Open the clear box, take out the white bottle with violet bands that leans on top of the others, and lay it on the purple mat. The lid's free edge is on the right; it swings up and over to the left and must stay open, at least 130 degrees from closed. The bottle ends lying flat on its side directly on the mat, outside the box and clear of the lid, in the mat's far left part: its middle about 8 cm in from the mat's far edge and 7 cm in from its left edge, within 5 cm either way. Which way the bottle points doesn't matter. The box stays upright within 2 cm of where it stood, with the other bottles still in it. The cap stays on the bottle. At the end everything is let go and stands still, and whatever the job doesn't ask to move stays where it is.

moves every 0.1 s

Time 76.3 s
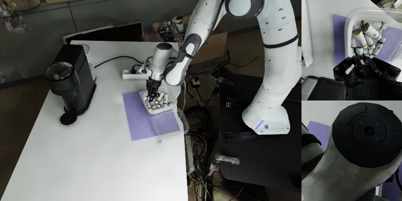C550 R495745458480598492538500407023e580596450

R508491501500501500477
R509488500
R510483500
R511477500
R512469500
R512463499
R512458498
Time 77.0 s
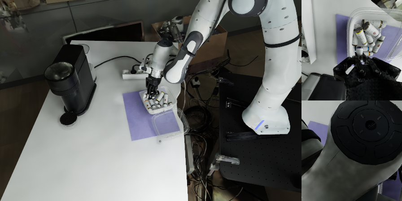C550 R494740459478597493537502407023e582593450

R513455497
R515464496499500497490
R516474496499500497490
R518484496499500497490
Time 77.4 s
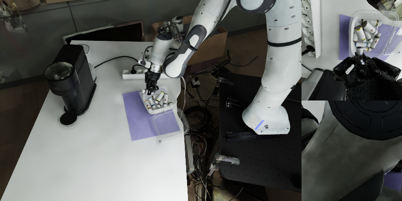C550 R493732459478597494537502407023e586589447

R518490495499500497490
R517492495498500497490
R516492496498500497490
R513491498
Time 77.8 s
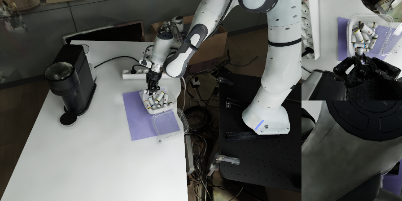C550 R496732458480598492537500407023e587588447

R509492499
R505495500
R502498499
hold
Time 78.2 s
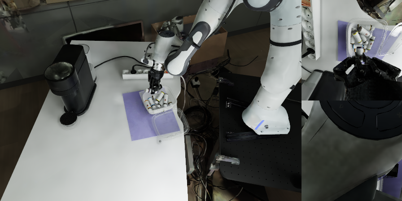C550 R498729458481598492537500407023e590586445

R498502500
R497502500
R497502501
R497502501
R497502501
R497502501
R497502501
R497502501
R494502490501501497490
R490502479503501494490
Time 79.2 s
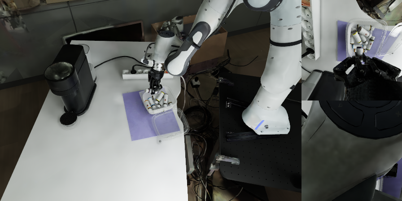C550 R498730457482598492538499407023e589586444

R486501465505501489490
R483500456507501486490
R484499460507501487490
R484499462508502487490
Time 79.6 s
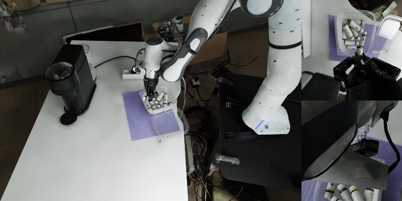C550 R494729444494600495539498408023e584587437

R485501466508502486490
R485502468508503486490
R483504466509502486490
R481505464510502486490
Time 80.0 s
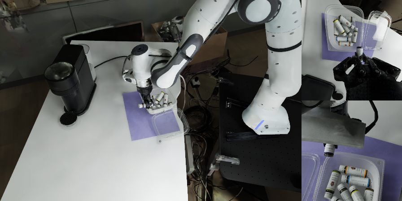C550 R492728431509600500538497408023e578589431

R481505465510502486490
R481514467509502487490
R480523469509502489490
R482528476509502491490
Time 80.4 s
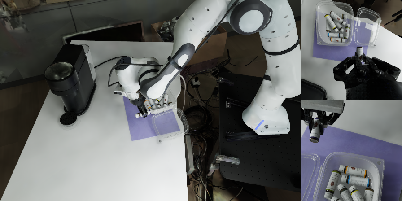C550 R488730418521598505538496408023e571595426

R485538487508503494490
R488542496506502497490
R491539504506502498490
R492535508505502500490
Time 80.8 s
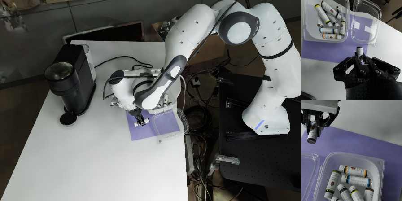C550 R487740414527596506538495407023e564604425

R492529508505502501490
R491524506505502502490
R492520505505501502490
R492518504506501503490
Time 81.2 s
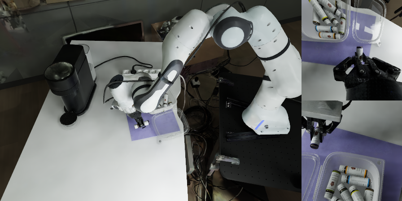C550 R487746415528596505537494407023e561608425

R492516504506501503490
R492516504506501503490
R493515504505501503490
R493515504505501503490
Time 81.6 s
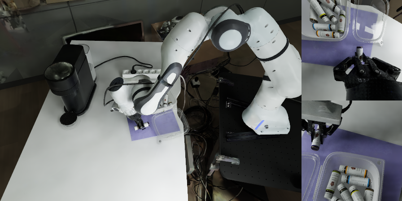C550 R487749415528596506537495407023e559610425

R493513505505501502490
R493511505505501502490
R493508504505501502490
R494506504505501503490
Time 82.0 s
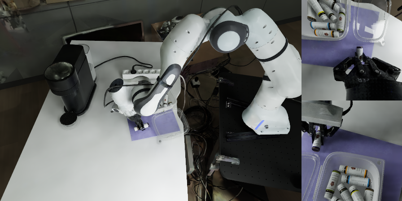C550 R486751415528596506537495407023e559611425

R494505504505501503490
R494505504505501503490
R496505503505500502490
R497504502503500501490
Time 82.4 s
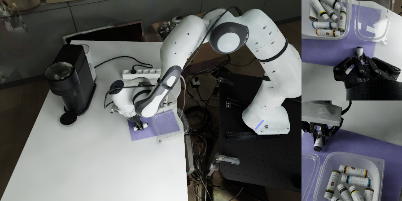C550 R485752416526596509537499407023e558612424

R498502501
hold
hold
hold
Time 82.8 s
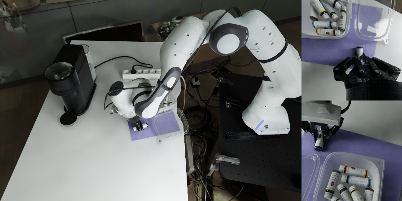C550 R485752416526596510536500407023e558612424

hold
hold
hold
R501499500500500500540
R501499500500500500540
